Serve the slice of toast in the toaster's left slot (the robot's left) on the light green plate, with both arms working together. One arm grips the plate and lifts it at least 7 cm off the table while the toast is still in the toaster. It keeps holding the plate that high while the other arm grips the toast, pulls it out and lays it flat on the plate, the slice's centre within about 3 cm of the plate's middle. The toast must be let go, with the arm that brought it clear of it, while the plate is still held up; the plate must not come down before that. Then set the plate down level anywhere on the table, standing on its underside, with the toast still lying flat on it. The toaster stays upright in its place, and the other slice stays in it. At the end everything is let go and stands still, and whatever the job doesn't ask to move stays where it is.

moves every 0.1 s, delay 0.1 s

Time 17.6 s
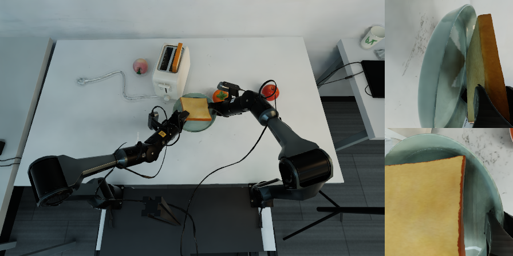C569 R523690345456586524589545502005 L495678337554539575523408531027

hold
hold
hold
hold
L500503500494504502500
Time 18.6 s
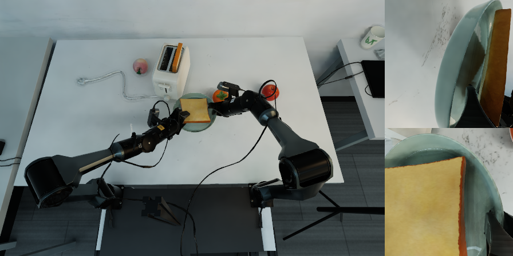C569 R523690345456586524589545502005 L495682336558555561532417545036

L488489480491510501500
L483482474495507499500
L479469470500505496500
L476464467501505494500
L477456469502505493500
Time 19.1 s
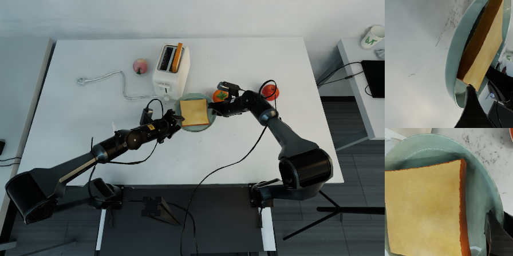C569 R523690345456586524589545502005 L489676327564559549536421549036

L478450471504505492500
L486465481502503494500
L493481490501502497500
L498490497
L499491499
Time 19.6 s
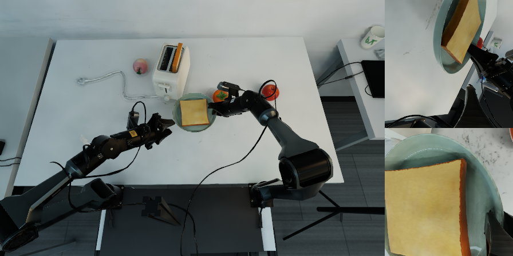C569 R523690345456586524589545502005 L483664319570554547533417546036

L499491499
L500490499
L500492500
L500495500
hold
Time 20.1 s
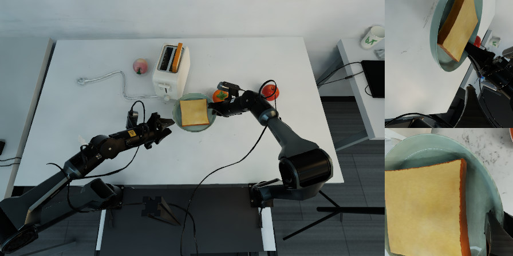C569 R523690345456586524589545502005 L483662319571553547532417545036

hold
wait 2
R500509495
R500518490
R501531489
R501538492
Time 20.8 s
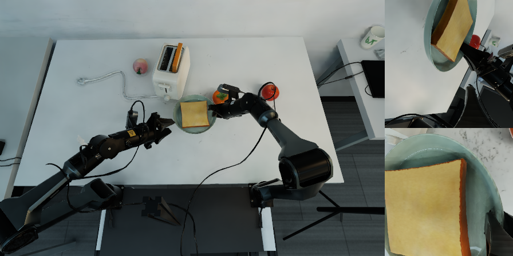C569 R524693343456586524589545501005 L483662319571553547532417545036

R501540496
R501542498
R501543499
R501530499
R501522499
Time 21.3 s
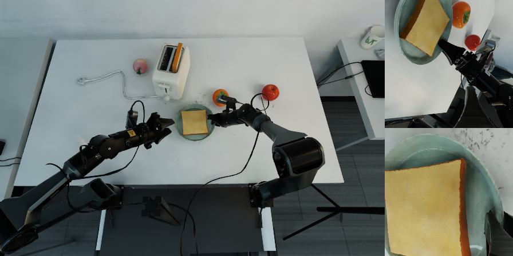C569 R524710342455586524589546501005 L483662319571553547532417545036

R501518499
R501517498
R501516497
R501510496499499499514
R501506496499499499512
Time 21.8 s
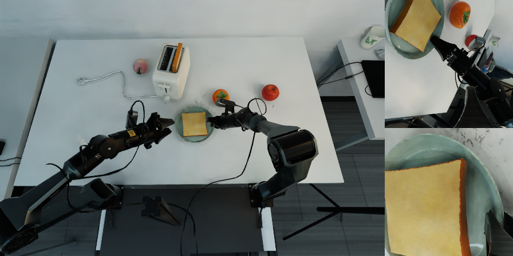C569 R523716342455586525589546501007 L483662319571553547532417545036

R501504496499499499508
R502504496
R502504496
R502504496
R506496494
R509488492
R513473491502500501507
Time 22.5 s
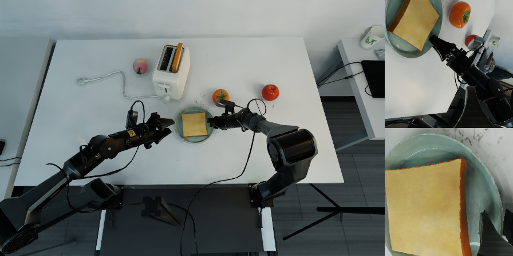C569 R524716342456586525589545502016 L483662319571553547532417545036

R516460490503500503507
R516450491507500506520
R515444491510500509517
R510461493507500507508
R505480495503500504500
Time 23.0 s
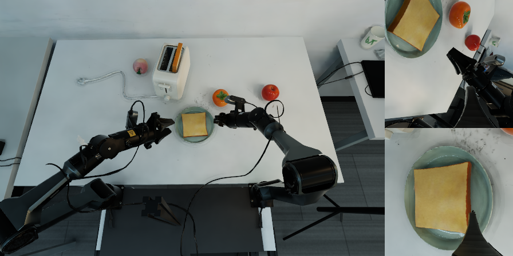C569 R529698339450580532586551506038 L483662319571553547532417545036

R502494496
R501498498
R502498498
R501497499
R501497499
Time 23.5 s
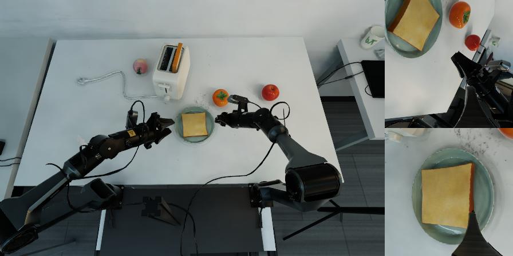C569 R530696338449579533585552507038 L483662319571553547532417545036

hold
hold
hold
hold
hold
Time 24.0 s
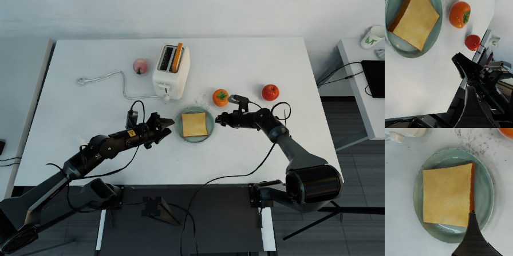C569 R530695338448579533585553507038 L483662319571553547532417545036

hold
hold
hold
hold
hold
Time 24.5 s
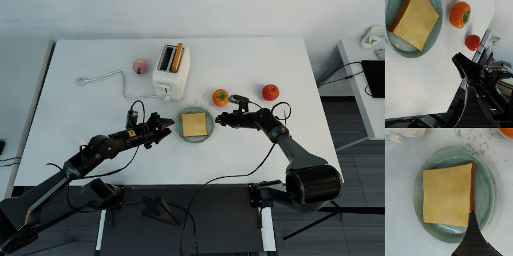C569 R530695338448579533585553507038 L483662319571553547532417545036

hold
hold
hold
hold
hold
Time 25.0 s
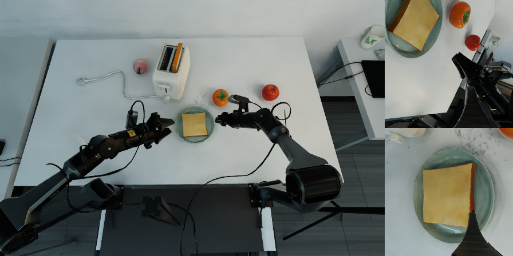C569 R530695338448579533585553507038 L483662319571553547532417545036

done
